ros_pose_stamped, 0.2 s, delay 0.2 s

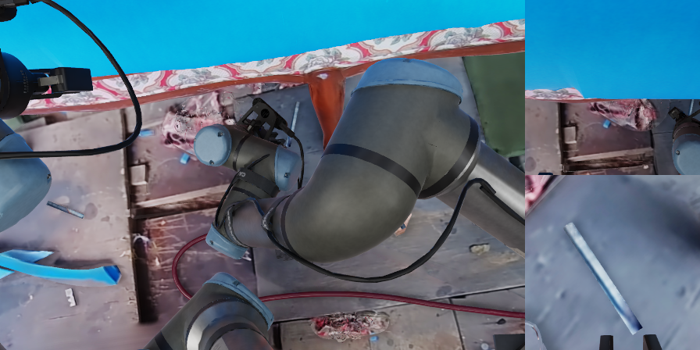R 546 151 83, 41 -28 -87, -73 -68 -13, 20. L 381 365 654, 49 0 -87, 1 -100 0, 87. Camera -1 -11 1228, 37 16 -92, -2 -98 -18
right_pose: {position: {x: 0.5458, y: 0.1515, z: 0.0831}, orientation: {x: 0.879, y: -0.400, z: 0.255, w: 0.044}}
right_gripper: {position: 0.0205}
left_pose: {position: {x: 0.3805, y: 0.3645, z: 0.6539}, orientation: {x: 0.967, y: 0.005, z: 0.253, w: 0.001}}
left_gripper: {position: 0.0871}

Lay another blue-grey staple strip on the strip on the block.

right_pose: {position: {x: 0.5748, y: 0.1815, z: 0.0771}, orientation: {x: 0.915, y: -0.261, z: 0.299, w: 0.072}}
right_gripper: {position: 0.0201}
